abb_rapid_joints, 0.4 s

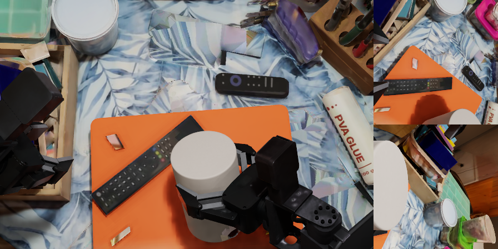R joints 28 -24 13 -149 -29 53 8, 282 -25 190, 54 70 -47, 64 -70 -31, 91. L joints -55 74 -50 -139 107 72 25, 309 180 250, 26 -34 -90, -80 -60 0, 52. Camera 140 1 998, 25 -1 -97, -5 -100 0
T_ROB_R: MoveAbsJ [27.8,-24.0,12.9,-149.2,-28.8,52.9,8.2], vmax, fine, tool0;
T_ROB_R: g_MoveTo 90.5;
T_ROB_L: MoveAbsJ [-55.1,74.5,-49.7,-138.8,107.1,72.5,24.5], vmax, fine, tool0;
T_ROB_L: g_MoveTo 52.5;

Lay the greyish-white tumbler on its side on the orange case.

T_ROB_R: MoveAbsJ [17.6,-7.1,9.1,-151.3,-40.8,84.9,-11.0], vmax, fine, tool0;
T_ROB_R: g_MoveTo 73.0;
T_ROB_L: g_MoveTo 52.9;
